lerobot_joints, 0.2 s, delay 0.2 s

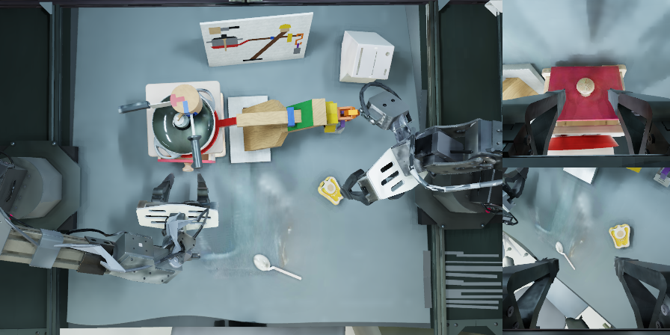R joints -14 -32 38 18 61 45, 0 -188 215, -18 43 -88, 40 -79 -47, 60. L joints -22 15 25 39 71 49, 13 128 73, 64 0 -77, 2 100 1, 48. Camera 0 2 848, 5 -1 -100, -1 -100 1
{"right_j1.pos": -13.7, "right_j2.pos": -31.9, "right_j3.pos": 37.6, "right_j4.pos": 17.7, "right_j5.pos": 61.3, "right_j6.pos": 45.4, "right_grip.pos": 98, "left_j1.pos": -21.5, "left_j2.pos": 14.7, "left_j3.pos": 25.3, "left_j4.pos": 38.8, "left_j5.pos": 71.5, "left_j6.pos": 49.5, "left_grip.pos": 78}

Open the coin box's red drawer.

{"right_j1.pos": -8.1, "right_j2.pos": -29.8, "right_j3.pos": 39.4, "right_j4.pos": 15.4, "right_j5.pos": 56.7, "right_j6.pos": 46.0, "right_grip.pos": 100, "left_j1.pos": -21.9, "left_j2.pos": 13.9, "left_j3.pos": 25.1, "left_j4.pos": 38.8, "left_j5.pos": 72.0, "left_j6.pos": 49.4, "left_grip.pos": 78}
